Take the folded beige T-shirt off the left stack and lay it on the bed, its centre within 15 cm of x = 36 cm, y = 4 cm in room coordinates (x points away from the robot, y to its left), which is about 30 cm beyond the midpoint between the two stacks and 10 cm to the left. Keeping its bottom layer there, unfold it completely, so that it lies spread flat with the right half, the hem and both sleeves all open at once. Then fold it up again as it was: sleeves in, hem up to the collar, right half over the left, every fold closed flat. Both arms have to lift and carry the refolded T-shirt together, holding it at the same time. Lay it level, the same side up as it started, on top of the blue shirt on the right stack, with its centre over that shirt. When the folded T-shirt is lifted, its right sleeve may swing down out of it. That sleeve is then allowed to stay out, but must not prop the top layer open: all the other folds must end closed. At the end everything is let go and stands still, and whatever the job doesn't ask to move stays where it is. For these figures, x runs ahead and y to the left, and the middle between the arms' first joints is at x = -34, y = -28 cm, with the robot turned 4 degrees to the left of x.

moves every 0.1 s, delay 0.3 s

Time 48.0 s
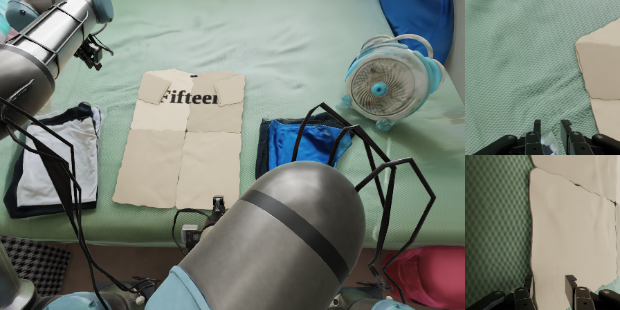C563 R484699307501574568501432574042 L374665418500600500595500469026

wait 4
R500490500 L512506500
R500479499 L525513501
R502465507497502501500 L546524502
R503455515495505503500 L563532503500501500500
R506452536491509506500 L575538504
R509452554487513508500 L582542504501502500500
R512453571484517510493 L586545504
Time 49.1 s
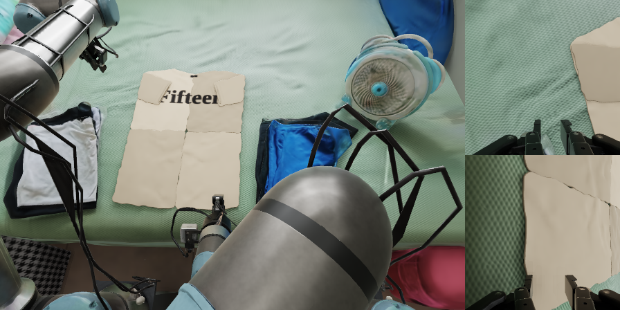C563 R484693308501574567502433574042 L381669418500600500595500469026

R514455582481519512493 L587548503
R515456588480521513490 L582547502500502500500
R515456591479521513490 L576546502
R514461582481519512494 L563545501
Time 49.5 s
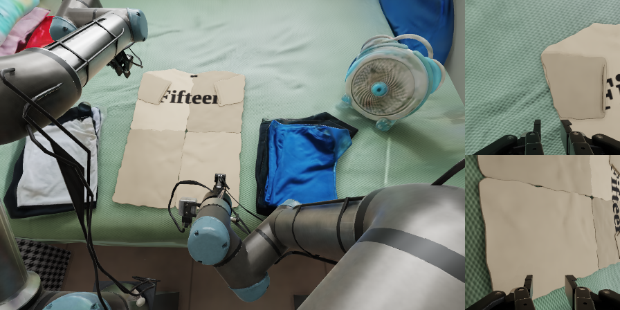C563 R485683319503580560512440579042 L398677419500600500595500468026

R513466571484517510495 L552543500
R510476550489512507500 L538537499
R507484531493508505500 L527531499
R504491517496504503500 L517522499
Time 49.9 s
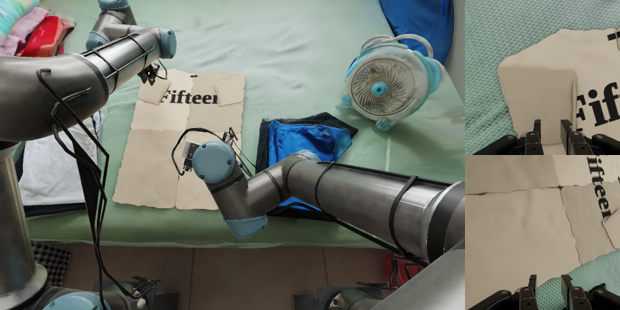C563 R489672342503590544533458584032 L417689420500600501594500466026

R502495509498502501500 L510515499
R501498504 L506509499
R501499502 L504505500
L502504500
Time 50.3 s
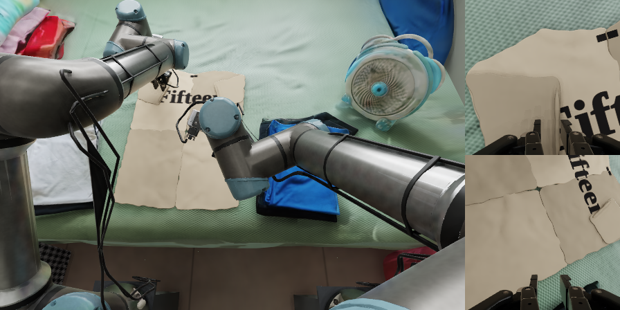C563 R490669350502592538540464584030 L423695420500600501594500466026

L502503500
L501502500
hold
hold
